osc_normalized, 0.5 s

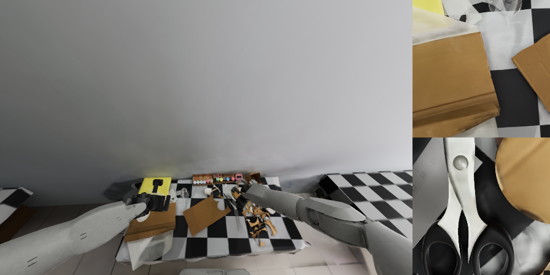R 523 -221 41, 1 -1 -100, 65 -76 1, 66. L 410 305 363, 42 -2 -91, -7 -100 -1, 89. Base. Camera 156 60 1021, 77 0 -64, 0 -100 0

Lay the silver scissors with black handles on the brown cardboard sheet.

[-0.008, 0.013, -0.119, 0.004, 0.005, 0.002, -0.50, 0.000, 0.000, 0.000, 0.000, 0.000, 0.000, -1.00, 0.000, 0.000, 0.000]
